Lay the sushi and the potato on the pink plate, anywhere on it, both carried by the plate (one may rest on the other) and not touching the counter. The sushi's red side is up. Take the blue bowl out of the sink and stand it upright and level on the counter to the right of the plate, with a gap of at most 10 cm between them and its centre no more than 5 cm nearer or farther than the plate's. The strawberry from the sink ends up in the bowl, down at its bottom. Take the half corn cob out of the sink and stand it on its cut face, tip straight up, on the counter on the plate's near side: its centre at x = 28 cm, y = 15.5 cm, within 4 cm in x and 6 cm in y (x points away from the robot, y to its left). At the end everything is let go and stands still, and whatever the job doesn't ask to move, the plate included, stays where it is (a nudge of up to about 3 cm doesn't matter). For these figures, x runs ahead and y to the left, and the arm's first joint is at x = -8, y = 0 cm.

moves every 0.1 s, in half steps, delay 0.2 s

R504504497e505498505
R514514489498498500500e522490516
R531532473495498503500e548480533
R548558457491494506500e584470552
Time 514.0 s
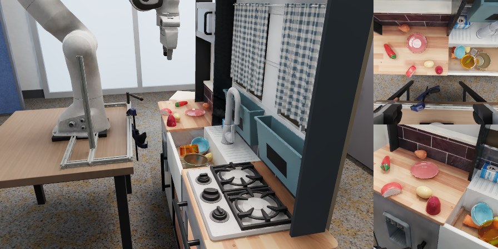C523 R480554546496600499521500402078e371463524

R565588440490490510500e627462564
R575616430493486514500e672462561
R580642420498482519500e709468545
R578664421504480522500e736482515
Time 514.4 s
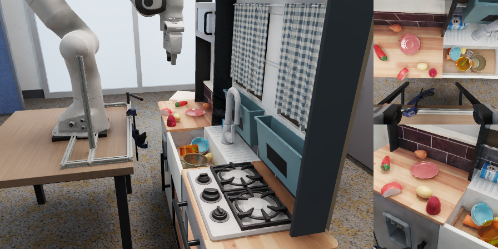C523 R485560540496600496522497403078e379460529

R570682424515478522500e751500477
R563692436526478519500e752524434
R555696448533480514500e738548398
R547692462542482506500e716570366
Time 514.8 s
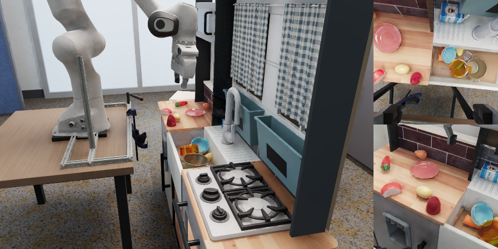C523 R493578528490599494529498404078e401457534

R546680476548486496500e683588336
R549664492554490487500e647604311
R554640503555496481500e611612304
R556610513552500477500e575612315
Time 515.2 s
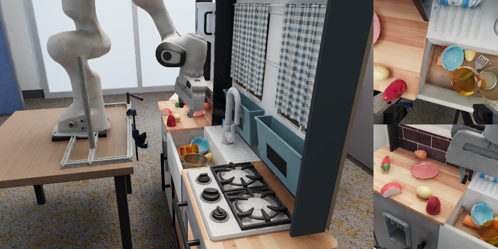C523 R497602520485599507537512408078e430462522

R557582517546502474500e545604340
R553556518536502476500e523588373
R542536516527502480500e512566410
R529520514518500486500e507544443
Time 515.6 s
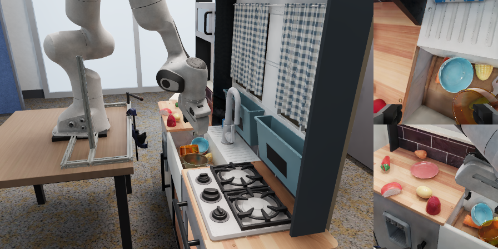C523 R503619519494595530540530413078e442476497

R519512512511500492500
R513506512507500494500
R508504511505500495500
R506504509
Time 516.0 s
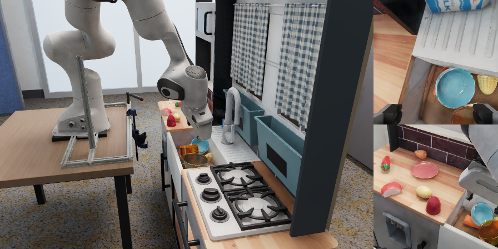C523 R507623520500592539541535416078e443483488

R506504509
R504506507
R501506504
R500504502
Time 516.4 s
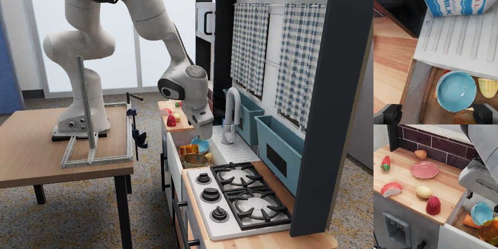C523 R508623521502592540542535416078e444483487

hold
hold
hold
hold
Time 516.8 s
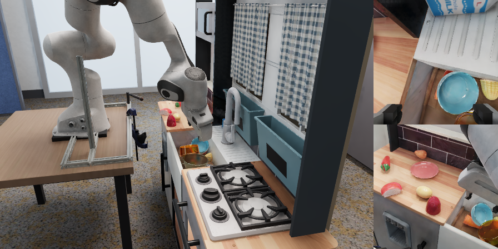C523 R508624521502591541542536417078e444484486

hold
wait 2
R500518508498500502460
R501534516499500504460
R502546520499500504469
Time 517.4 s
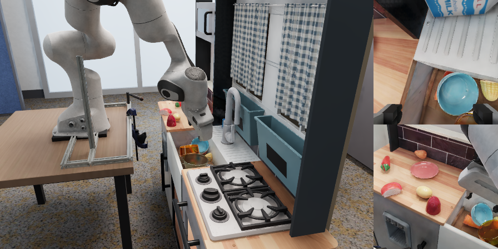C523 R508624521503591541542536417070e444485486

R503542516499502504490
R505542513499504504506
R504538509
R504534507497504505500
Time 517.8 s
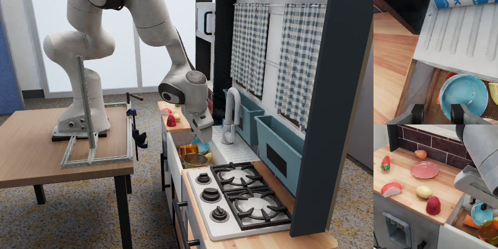C523 R508628524501591542543537418029e447487486

R504532507497504505500
R506528507497504505500
R505526505496504503500
R505526505496504503500
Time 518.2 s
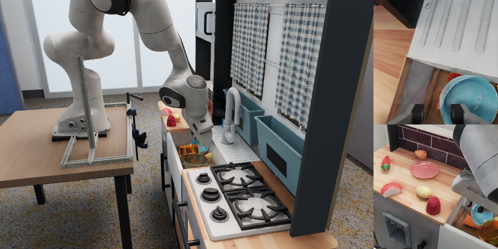C523 R508632526500591542542538418029e450490486

R503524504496504503500
R502520502496504503500
R502516500496504503500
R504512497496504503500
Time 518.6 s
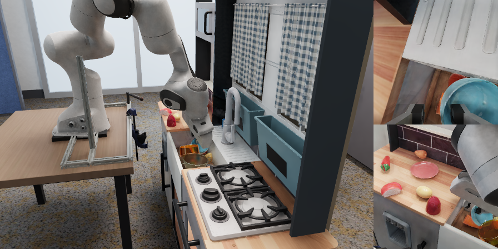C523 R508634527500591542542538418029e452492486

R504508497496504503500
R504508497496504503500
R502508498496504503500
R502506500
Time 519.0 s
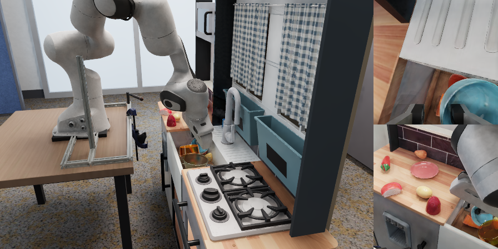C523 R508635527500591542542538417029e453493485

R500506500
hold
hold
hold
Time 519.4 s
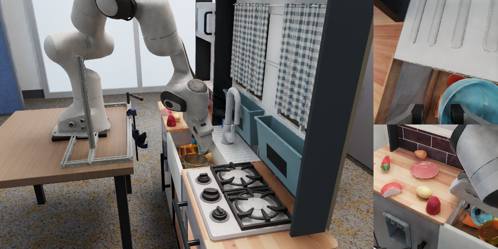C523 R508636527500591541540538416029e454493486

hold
hold
hold
R500498500500500500495
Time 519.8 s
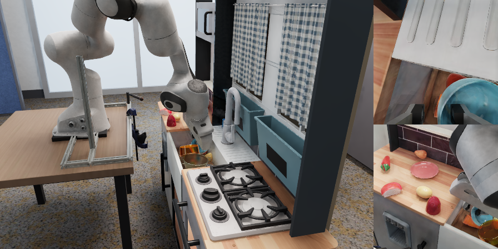C523 R508636527500591541540537416029e454494486

R500498500500500500495
R499486504500500500493
R499474506500500500493
R497450513500500500493
R496430519500500500495
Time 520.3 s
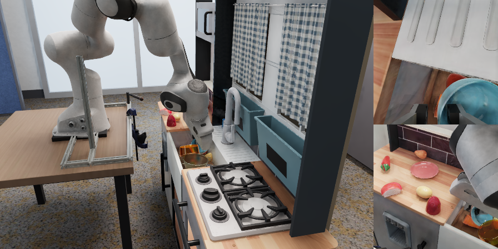C523 R508636527500591541540537416016e454493486

R473402530498500502495
R446384537499498504495
R443388552484494501495
R441400561470492502500
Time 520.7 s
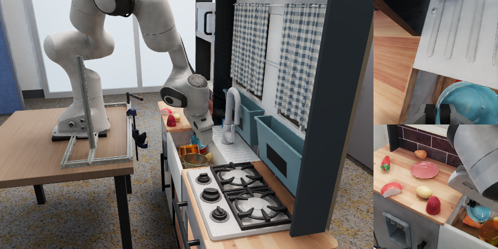C523 R509632529501591542539538416005e452491487

R448426554466492503500
R447442562458492503506
R448450568453492501500
R457460548459494500500
